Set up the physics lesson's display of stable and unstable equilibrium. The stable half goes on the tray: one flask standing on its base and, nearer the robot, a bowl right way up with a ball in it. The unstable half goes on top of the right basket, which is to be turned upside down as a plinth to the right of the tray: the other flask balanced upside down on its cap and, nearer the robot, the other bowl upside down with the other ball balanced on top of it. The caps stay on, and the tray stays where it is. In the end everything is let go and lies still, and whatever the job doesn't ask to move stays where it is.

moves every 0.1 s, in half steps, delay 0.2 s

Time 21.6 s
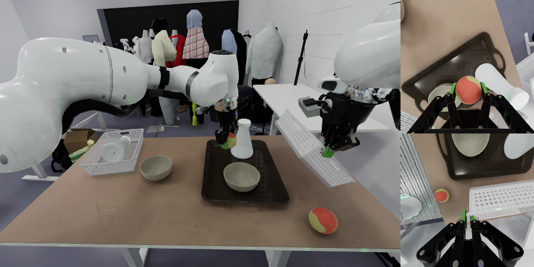C528 R591576356489599510512492599012e590489231 L526594401510598516557481580066e430522308

R530486504503496539490 L515494443494522508490
R533488505504498538490 L513496442494522508490
R530490504504498538490 L512500445495520506490
R527490504503496539490 L512504445495518506490
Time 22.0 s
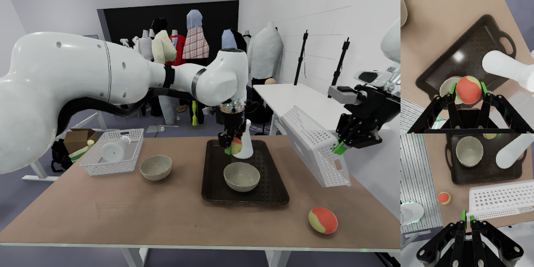C528 R597574356463592511514494599012e595488233 L529594389507599510570488570066e431520305

R529492505503496539490 L514510445496514504490
R530492506501496538490 L513514448497512505490
R529492505502498537490 L511522452498508504490
R527492504504498538490 L510526453499506502490
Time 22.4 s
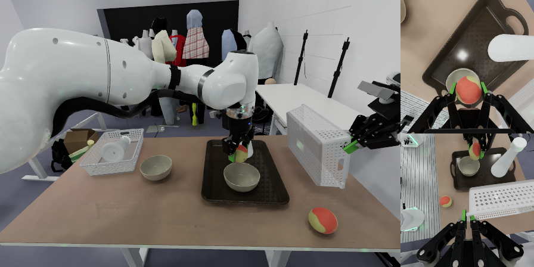C528 R603573356439578511514497599012e601487240 L532597379504600506579493561066e432519303

R524496505503498539490 L504516473
R522498504503496539490 L500502491
R521504508504496538490 L497490501
R517504506504498538490 L499494497
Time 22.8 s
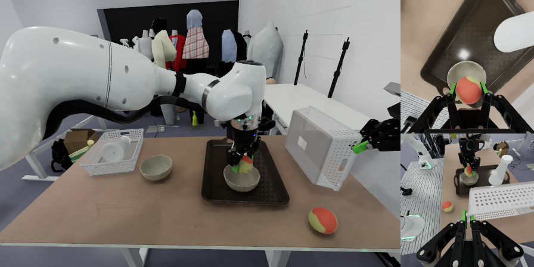C528 R609573356420559511514500599012e605487253 L534601372503600506581494558066e432518301

R512510504503500539490 L498496495
R510514503503500539490 L499496497
R501524503504498538490 L499496497
R497524505504498533490
